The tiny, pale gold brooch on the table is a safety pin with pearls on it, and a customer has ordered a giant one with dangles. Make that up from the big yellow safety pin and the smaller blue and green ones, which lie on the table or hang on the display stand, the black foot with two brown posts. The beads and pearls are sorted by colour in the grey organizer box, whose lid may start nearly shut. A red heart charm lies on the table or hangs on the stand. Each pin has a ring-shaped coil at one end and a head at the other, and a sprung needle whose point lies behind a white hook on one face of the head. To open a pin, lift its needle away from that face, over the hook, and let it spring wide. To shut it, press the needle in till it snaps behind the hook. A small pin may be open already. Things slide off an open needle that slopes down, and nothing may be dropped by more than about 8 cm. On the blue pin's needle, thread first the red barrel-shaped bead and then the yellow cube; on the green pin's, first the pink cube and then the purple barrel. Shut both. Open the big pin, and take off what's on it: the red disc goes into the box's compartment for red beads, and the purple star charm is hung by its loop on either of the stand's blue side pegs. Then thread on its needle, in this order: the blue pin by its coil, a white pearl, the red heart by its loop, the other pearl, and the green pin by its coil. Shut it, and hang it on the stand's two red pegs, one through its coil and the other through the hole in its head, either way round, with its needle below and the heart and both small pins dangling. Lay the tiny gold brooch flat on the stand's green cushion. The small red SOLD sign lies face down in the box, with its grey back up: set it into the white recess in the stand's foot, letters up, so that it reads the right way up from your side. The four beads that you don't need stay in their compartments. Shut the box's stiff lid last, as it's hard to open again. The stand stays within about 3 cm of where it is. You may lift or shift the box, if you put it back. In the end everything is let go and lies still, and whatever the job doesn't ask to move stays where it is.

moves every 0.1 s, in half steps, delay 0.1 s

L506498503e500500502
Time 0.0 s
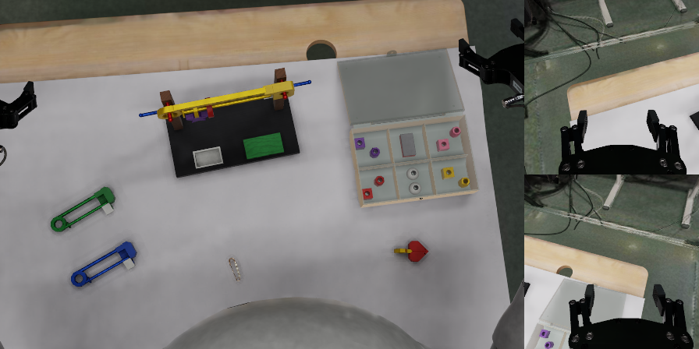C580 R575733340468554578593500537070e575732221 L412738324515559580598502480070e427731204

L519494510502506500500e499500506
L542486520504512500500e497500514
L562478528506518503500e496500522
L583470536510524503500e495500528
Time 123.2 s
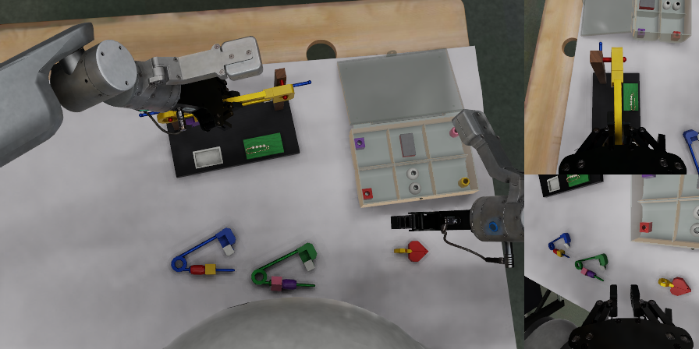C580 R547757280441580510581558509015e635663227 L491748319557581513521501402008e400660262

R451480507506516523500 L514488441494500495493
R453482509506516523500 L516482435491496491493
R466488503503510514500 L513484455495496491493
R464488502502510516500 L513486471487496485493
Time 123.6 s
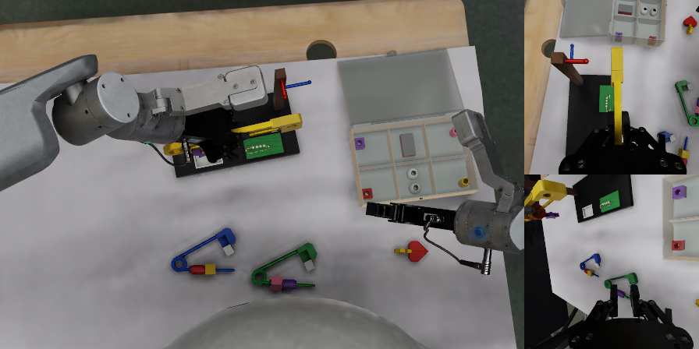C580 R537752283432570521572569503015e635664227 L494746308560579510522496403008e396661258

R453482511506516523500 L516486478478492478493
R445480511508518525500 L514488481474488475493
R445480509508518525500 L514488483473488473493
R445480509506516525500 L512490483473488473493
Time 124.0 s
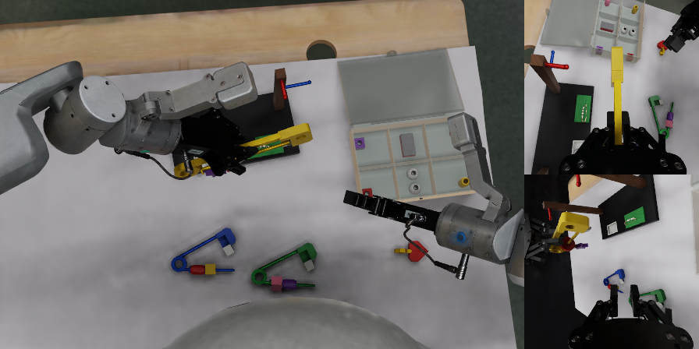C580 R529748287425557534561579499015e635667229 L497743302571570502526477406008e394664256

R445480509506516525500 L512490483474488475493
R449480509506516523500 L512490485476488478493
R455486504504512519500 L511492489480490480493
R464488502504510517500 L509494491486494482493
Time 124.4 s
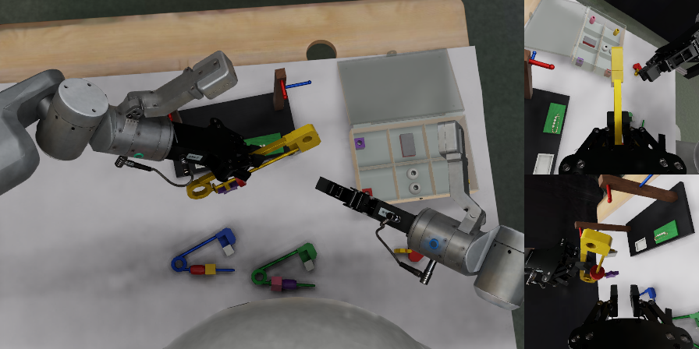C580 R519743290422543546547588498015e633674232 L500741299582556497527455415008e392668253

R478494498501504510500 L505496494493496491493
R484498498501504506500 L502496496493496493493
R483496504503506506500 L505494494491496491493
R480496500501504508500 L504496496493496491493
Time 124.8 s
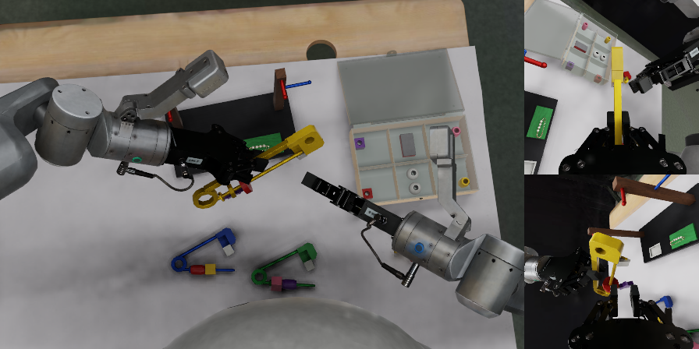C580 R515741291422536551541591498015e632679234 L501740297587550495526447419008e392670252

R484498500501504508500 L504496498495496493493
R488498501501504506500 L504494496495498493493
R488500499500504504500 L504494496495498493493
R488498501501504506500 L504496498495498493493
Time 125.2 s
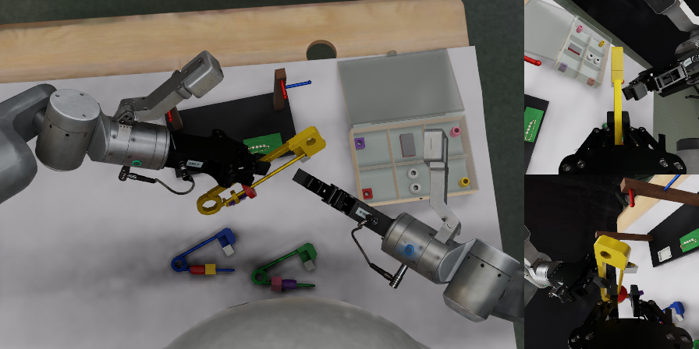C580 R512740292422532554536593498015e630682235 L502739296589545495525442423008e392672252

R488498499501502506500 L502496498497498494493
R492502497
R496502498
L502496502
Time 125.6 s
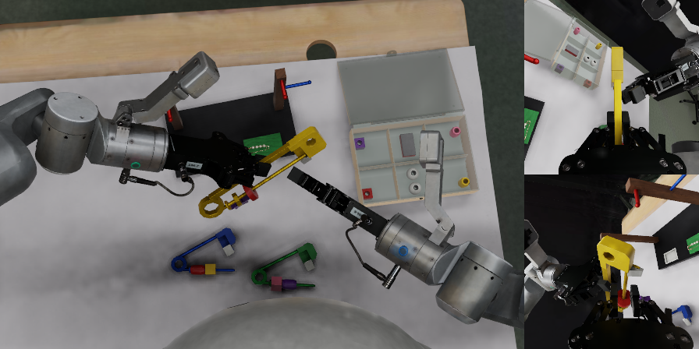C580 R510739293422529555534594498015e630684235 L502739296590543495524439424008e392672251

L502496502
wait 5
R485506513500502498500
R469514525501504494500
R472506521
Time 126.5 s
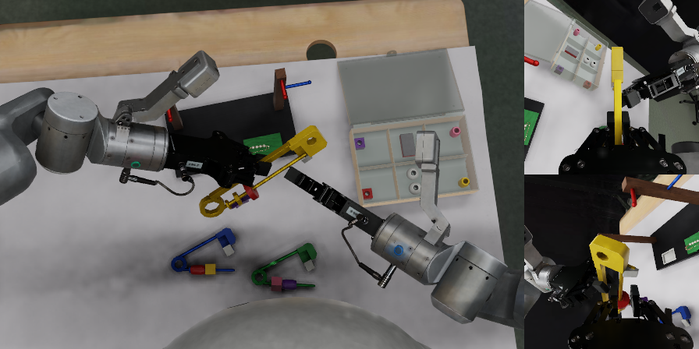C580 R508741294423531556535594497015e629686236 L502739296590542495524439424008e392672251

R482498514
R493498509502500500485
R497498506502500500485
R502498504500500500493
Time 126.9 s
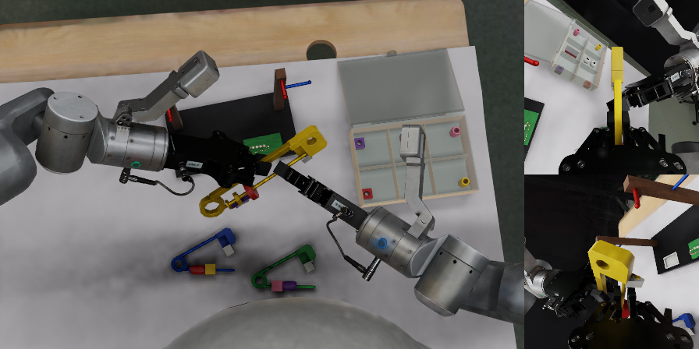C580 R505742296423531556536593498006e626690238 L502739296590542495524439424008e392672252

hold
hold
hold
R502496502502500496497
R500494502505500494497
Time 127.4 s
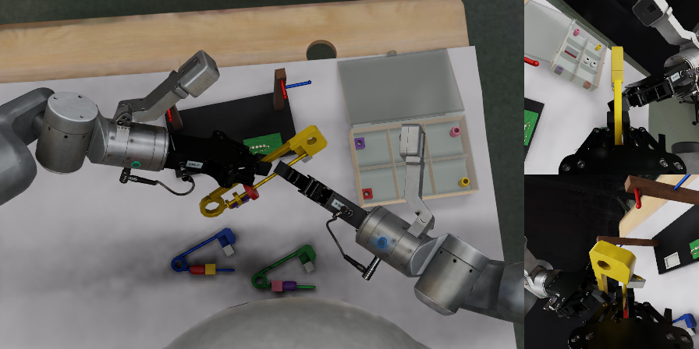C580 R505742296423531556536593498004e626690238 L502739296591542495524439424008e392672252

R500494500507504495497
R502492496507508495497
R505500492502510502497
R507508493497510510497
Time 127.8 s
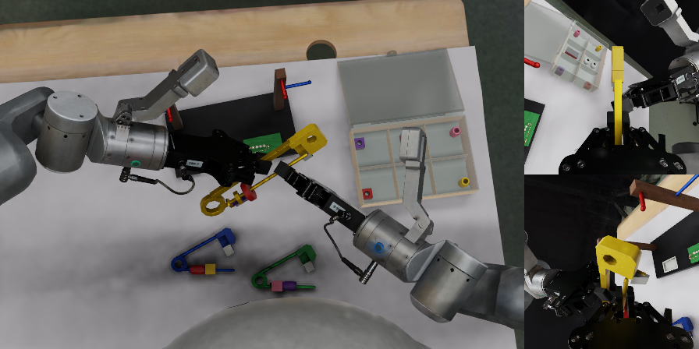C580 R505741295426531560539592500004e626691238 L502738296591542495524440424008e392672252

R509514493494512516497
R509518491494512518497
R507520491494512520497
R507520491492510519497
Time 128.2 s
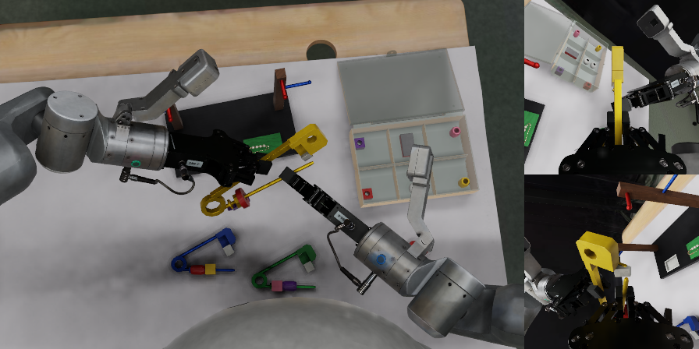C580 R507743294428525565528596494004e625693236 L502738296591542495524440424008e392672252

R505518492494508518497
R502510496497504510497
R502508496497504506497
R504510496497506510497
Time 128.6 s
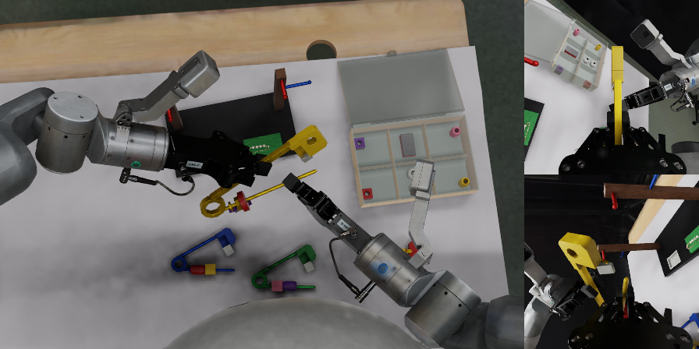C580 R508746292429520567518598490004e624696234 L502739296590542495524439424008e392672252

R504512496495506512497
R504512496495506510497
R504510496497506510497
R504508498497504506514
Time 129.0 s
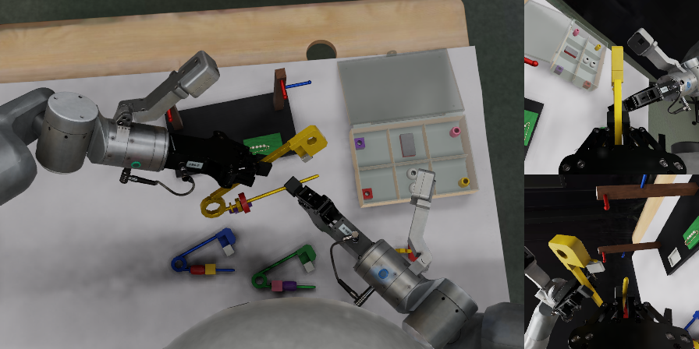C580 R509748292430517569511598486004e623698233 L502739296591542495524439424008e392672252

R502504500500502502509
R500500502500502500506
hold
hold
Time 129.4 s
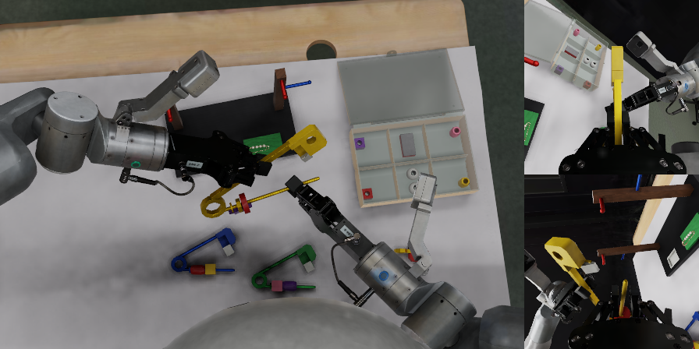C580 R509749292431517570509599486013e623699232 L502739296590542495524439424008e392672252

R498496500
hold
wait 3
R520496478
R540490458
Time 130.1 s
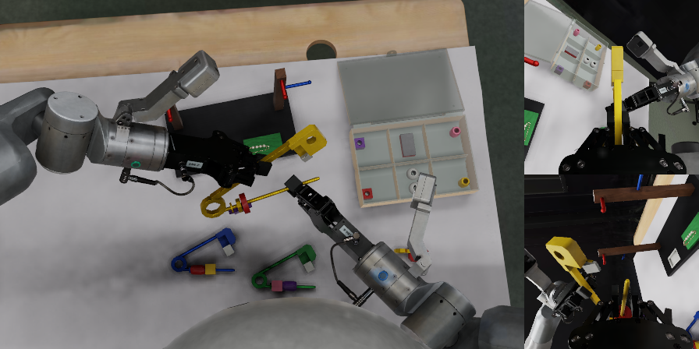C580 R510748291431516570508599486013e624698232 L502739296590542495524439424008e392672251

R540496458
R535502469497488492523 L508502497498486496493
R537504474493478485523 L517504494497472490493
R546502480494476481515 L518504484495468487493
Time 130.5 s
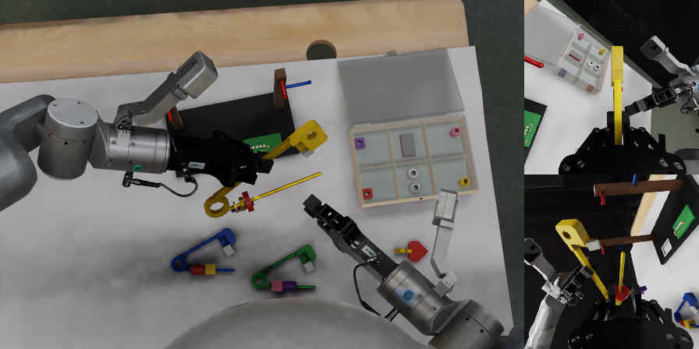C580 R517748284427520566512598484026e629689229 L503739297591541501528439426008e391673250

R544500482496476480500 L518506484495468487493
R542500484496476480500 L519504486495468485493
R537498488496476481500 L520506484493468485493
R531496491496476481500 L520506484493470487493
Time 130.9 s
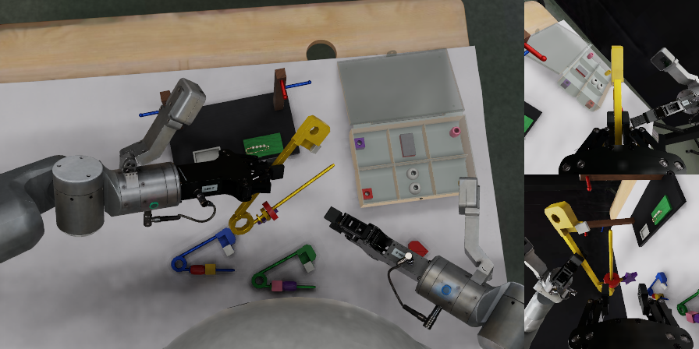C580 R525748279420533551528594483034e634674228 L507740295592532523539435435008e388679244

R527496495498476482500 L520506484495470487493
R520496498498476482500 L520506484495468485493
R516496500498476482500 L522510480493470485493
R510494503498474482500 L524510478493470487493
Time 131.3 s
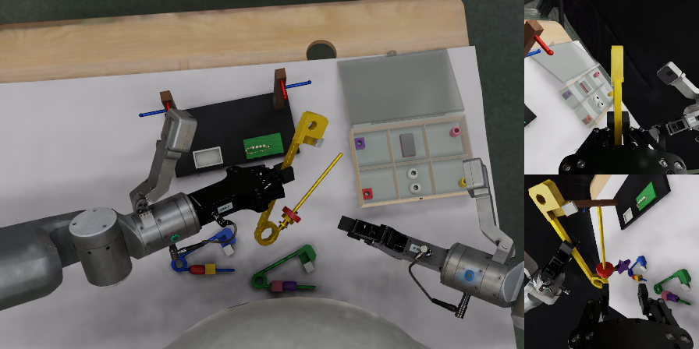C580 R529749276418545534543589486034e635665227 L510740294586524544547430447008e388685241

R506494505498474482500 L524510480495470487493
R503494508501486490500 L518506480495484491493
R501494510501490492500 L516508481495486491493
R502500504497486490500 L511504491499480492493
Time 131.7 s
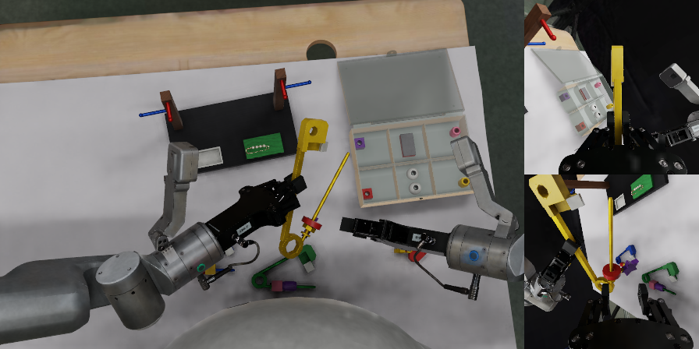C580 R530748276419554521554584491034e635663227 L513742292578520559551425458008e392693240

R497496508499484490500 L518506486497482492493
R499496508499486490500 L516506485495484491493
R497494506499486490500 L515504487497484492493
R497496506499486490500 L515506489497482492493
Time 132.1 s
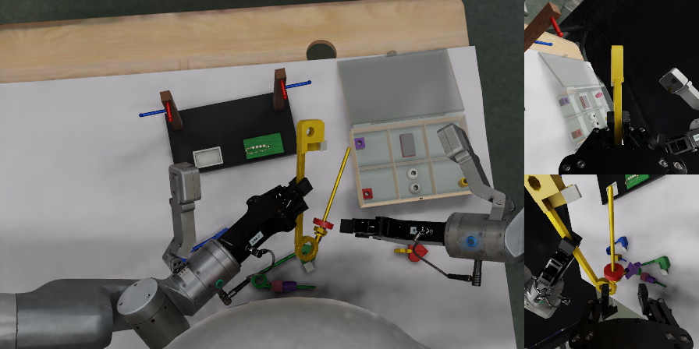C580 R530748276422561511561579495034e635665228 L515742291570516569552422466008e396700240

R497496506501488494500 L513504491497486494493
R499496506 L509502493498494498493
R502498504 L502500498
hold
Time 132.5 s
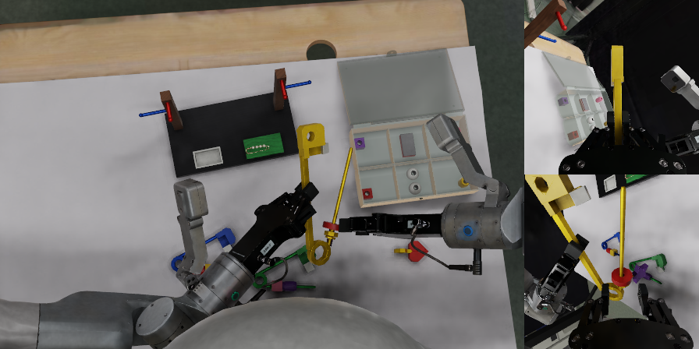C580 R530748276424564506564577499034e635667229 L517743290565515574552420471008e400705240

hold
hold
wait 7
R488510499498498500500
R480516498
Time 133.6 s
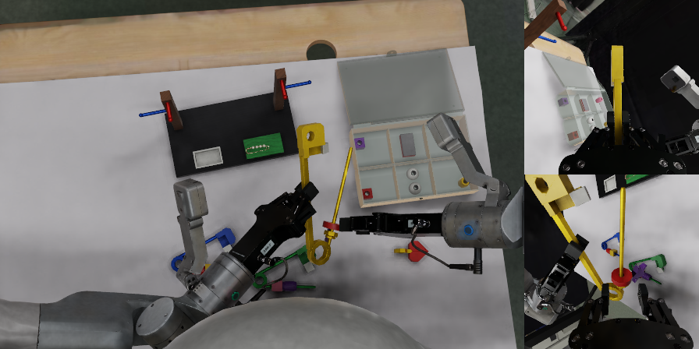C580 R530748277424565506565576500034e635667230 L517743290565515575552420471008e400705240

R478512496
R482512496
R484514496
R486514497
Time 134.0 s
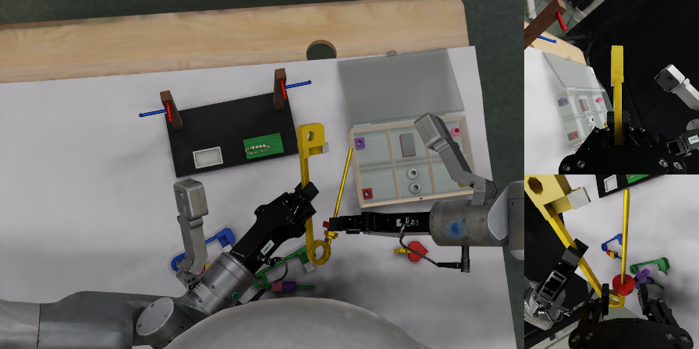C580 R526750277424564505565576500034e634671232 L517743290565515575552420471008e400705240

R492510495
R492508495
R490510495
R488512497
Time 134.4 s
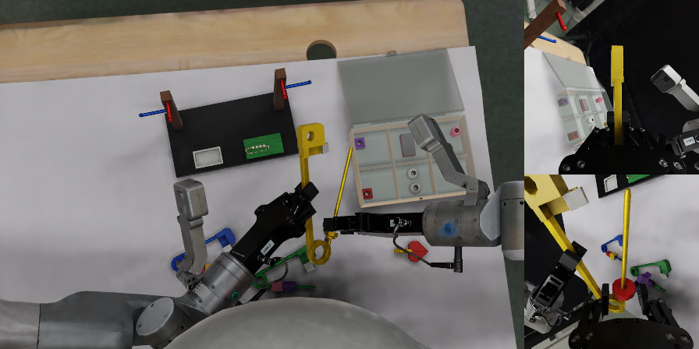C580 R525752277424564505564576500034e633673233 L517743290565515575552420471008e400705240

R488512497
R492508495498500502466
R496504496498500502466
R498502496498500500474
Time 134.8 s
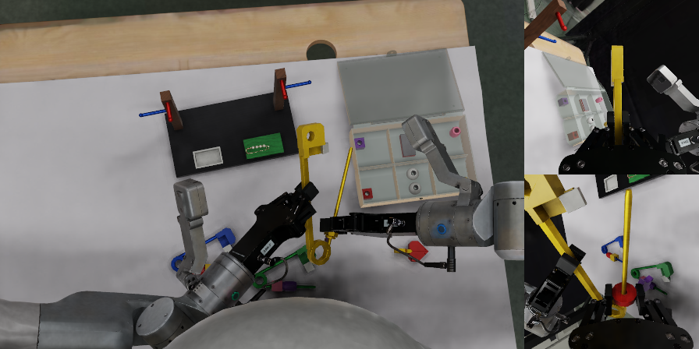C580 R523753277423564505564577500027e633675234 L517743290565515575552420471008e400705240

R498502496498500500474
R498502496498498500474
R498502496
hold
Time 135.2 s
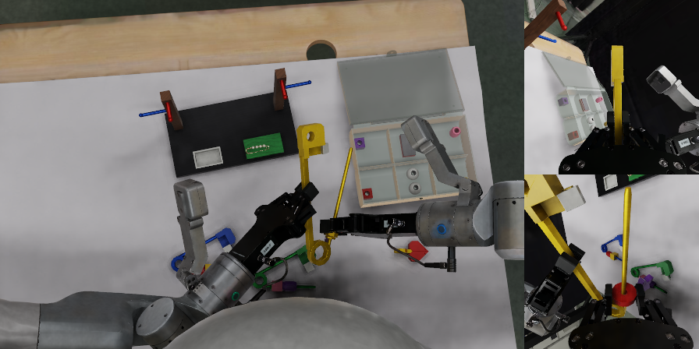C580 R523753277423564504564577500027e632675234 L517743290565515574552420471008e400705240

hold
hold
R503498514
R507494531
R512488558
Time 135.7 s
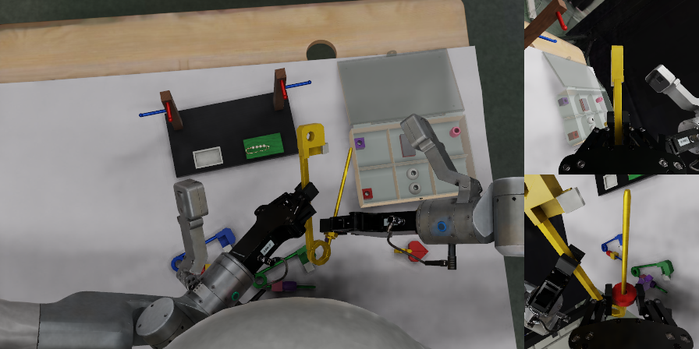C580 R523753278423564503564577499027e632676235 L517743290565515574552420471008e400705240

R515486570
R511490551
R509490551
R512488561
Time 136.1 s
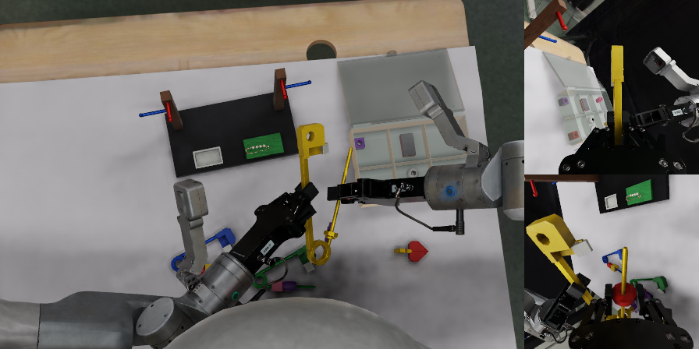C580 R526751288423564503564577499027e631678238 L517743290565515574552420471008e400705240

R511490553
R511490551
R512488559
R509490553
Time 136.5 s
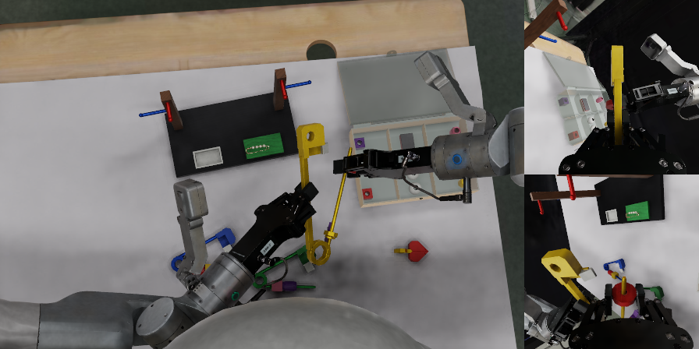C580 R528749298423564503564577499027e629681242 L516743290565515575552420471008e400705240

R509490553
R512488561
R511488551
R523510526506494497490
